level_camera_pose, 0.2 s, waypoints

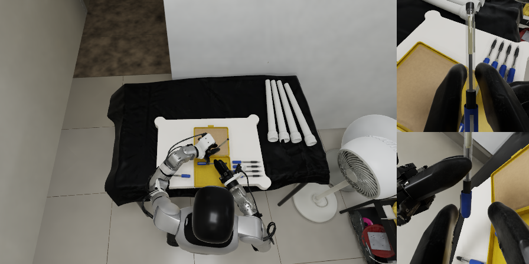R 107 986 389, -49 0 87, 51 81 28, 28. L 100 958 445, 79 48 39, 47 -6 -88, 7. Camera 1155, 2 88 48, 100 -2 0
R527747347451500587551581528028 L525740361579548539547494412007

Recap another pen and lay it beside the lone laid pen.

R524748347449501586549583528029 L525739362579548539547494412000
